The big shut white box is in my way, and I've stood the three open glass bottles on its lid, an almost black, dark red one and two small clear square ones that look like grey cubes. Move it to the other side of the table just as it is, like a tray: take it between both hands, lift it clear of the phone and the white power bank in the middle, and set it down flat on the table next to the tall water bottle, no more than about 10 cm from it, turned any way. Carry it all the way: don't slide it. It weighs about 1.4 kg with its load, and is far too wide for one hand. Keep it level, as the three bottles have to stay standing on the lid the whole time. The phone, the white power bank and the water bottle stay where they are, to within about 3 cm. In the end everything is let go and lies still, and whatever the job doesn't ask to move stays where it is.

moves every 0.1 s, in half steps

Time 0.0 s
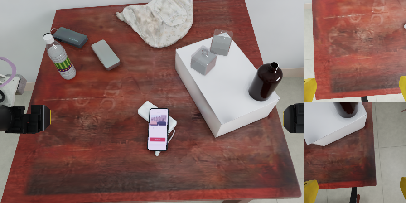C558 R588635318500588547600502497095 L414633323501587549600501496095

R500496524506500503500 L502502530504494500494
R502492546511502509500 L505506560510486499494
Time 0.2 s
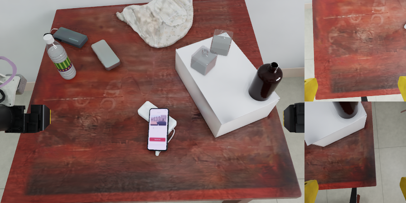C558 R588635319500588547600502497095 L414633324501587550600501497091

R501488566515502513500 L505508588514480499500
R499484560515502513500 L502504576514480499500
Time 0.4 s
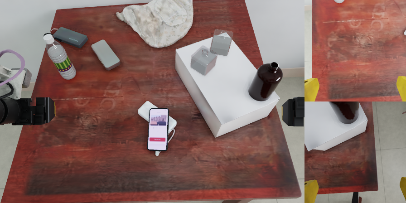C558 R588636324498587548600504497095 L415634330500586551600500500089

R499476562519502514495 L503502580516478497493
R499470564523500514495 L507500584520476496493
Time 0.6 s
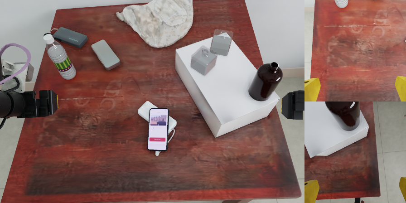C558 R588635328496586551600507496092 L416635335498584554600500504085

R500470574525500516500 L514504595522474494500
R497476562521500514500 L510502577520478496500
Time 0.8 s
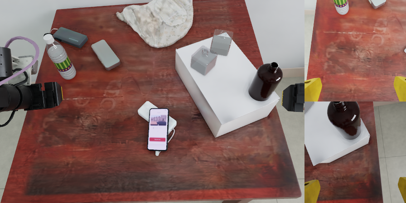C558 R589634333494583555599510496091 L418636342497582557600498509083

R497476564521500514500 L512504577520476494493
R500472568521498516500 L519502581523476492493
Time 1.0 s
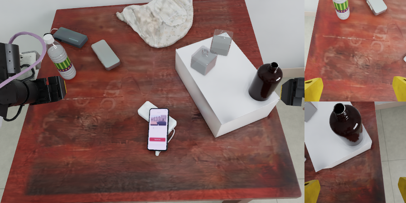C558 R589634337492581558599513496091 L419636347495580560599497513078

R502468578526498518500 L526504592525474490500
R501472564521498514500 L520504577519478492500
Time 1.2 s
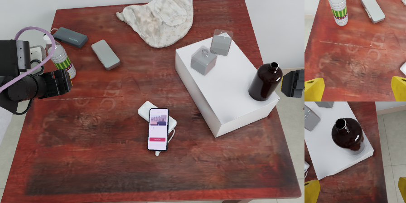C558 R590633342489578561599517496091 L422637353494578563598494517077

R499474564521498514493 L522504576521476490493
R499470566523496516493 L528500578525474488493
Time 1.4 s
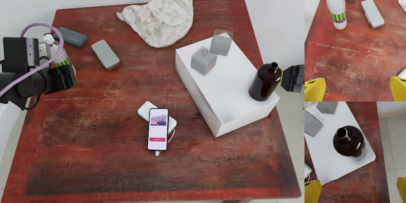C558 R590632346487576564598520497086 L424638358492576565597491522072

R502466578526496518500 L539498585529474486500
R503472564521496514500 L530500570523478488500
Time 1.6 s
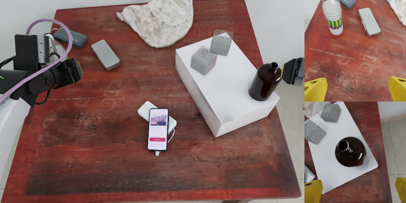C558 R590631351484573567597523498084 L428639364492572569596487525070

R501472566521496516500 L532504568523478486494
R502472570523494516500 L536504569525476484494
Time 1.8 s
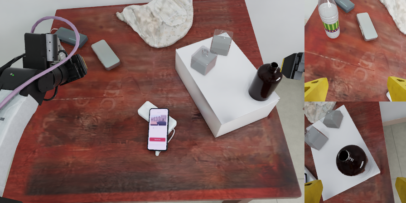C558 R591631355482570569596526499084 L430640368491570571594483529066

R505468580528494518500 L550506576529474482500
R503474562523494514500 L537506559523480486500
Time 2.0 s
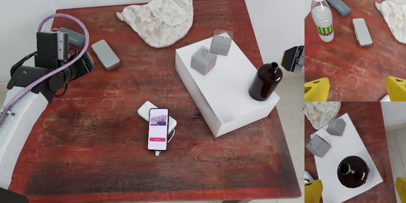C558 R592631361479566572595530501084 L435641373491566574592477532065

R505474564523494516493 L539508557523480484494
R506470570526492518493 L541504557525478482494
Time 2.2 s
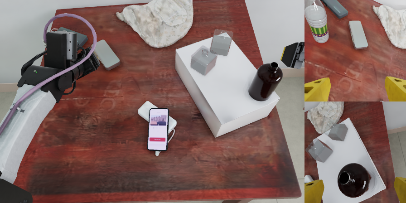C558 R592630365476563574594533502080 L438642377490563577590473534061

R509470580528492518500 L549508564528476480500
R509478586528490520495 L565516563528478476494
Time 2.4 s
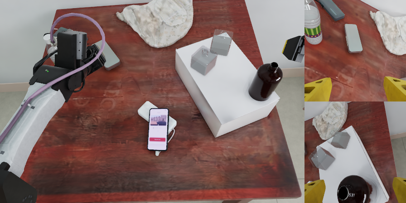C558 R593630371473558577593537505077 L443644381490560580587467536058

R509482586528488522495 L567514561530476471494
R510478579530486520500 L561510555530476471500
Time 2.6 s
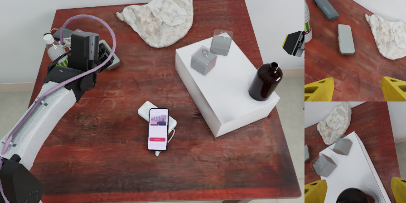C558 R594631377469553579591541508074 L449646385491556582583459537054

R512480577530484520495 L564512551530476471494
R510482575532482519495 L566514547530478469494
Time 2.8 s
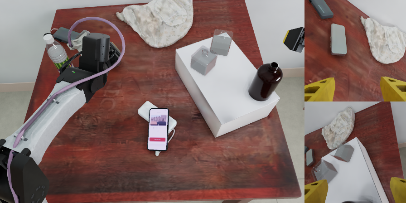C558 R596632382465548581588545512071 L454647388491552585579452538050

R508482572530482520500 L564512543528478470500
R508494568530480520495 L567516537527480468494
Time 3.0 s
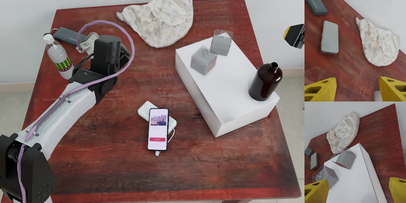C558 R597634388460542582586549517069 L460649391491548587574444538048

R509502565528478520495 L569518534529478466494
R511504559528480518500 L565514531527480468500
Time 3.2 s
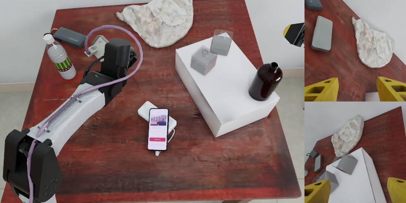C558 R598636393455536582582552522065 L466652393491544589568437538044

R510514553526478518495 L566518525527482466495
R510524547524476518495 L568520523527482464495
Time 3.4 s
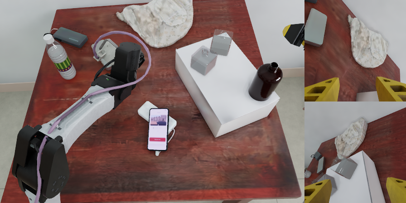C558 R600640397450530581579555527062 L472654394492540591562431536041

R507522542523474516500 L564516519525482466500
R505534534519474516500 L567524515525484466494
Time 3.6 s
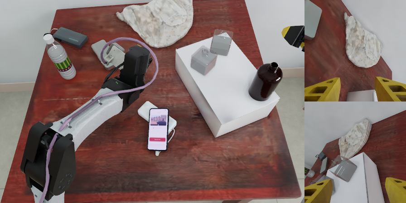C558 R601644400445525580575558533061 L478657395492537593556424535038

R502540526517474517500 L569526512525484464494
R500540520515476515500 L565520511525484464500
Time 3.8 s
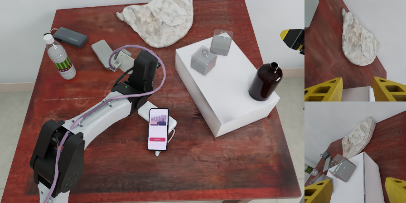C558 R601649402441521578570561537061 L484661395492534594549419533034

R497546514511478513493 L567522507525486462495
R497552508509478511493 L569522504525486460495
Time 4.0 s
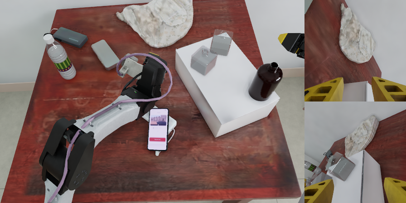C558 R601654403437518575566563541056 L489665395493531595542415531031

R494554504507478511500 L568520502525486460500
R492560499505480512500 L568526498523488460495
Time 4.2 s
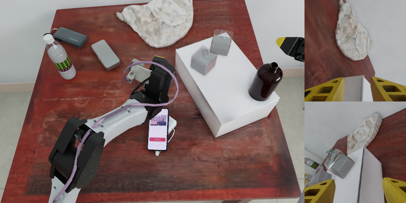C558 R601658404433516573563564544055 L495668394493527596534410528029

R490566495501482512500 L568534494523488460495
R487568491499484512500 L566538493521488460500
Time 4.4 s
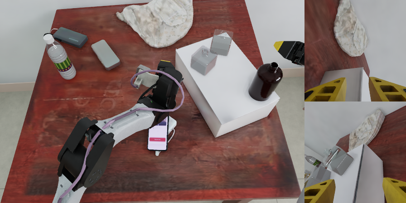C558 R600663404430514570560566546055 L501672394494524597526407525025

R491556493497486510500 L546526496517490468500
R487562489495486510500 L544530496516490473500
